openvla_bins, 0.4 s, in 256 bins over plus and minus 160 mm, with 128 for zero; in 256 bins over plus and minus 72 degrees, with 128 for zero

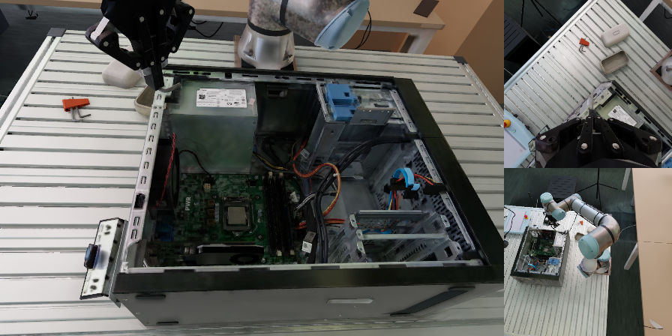R -128 -119 402, -10 60 80, 67 -54 50, 3. Camera 484, 10 -60 -80

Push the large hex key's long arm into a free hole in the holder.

83 98 147 126 137 141 0
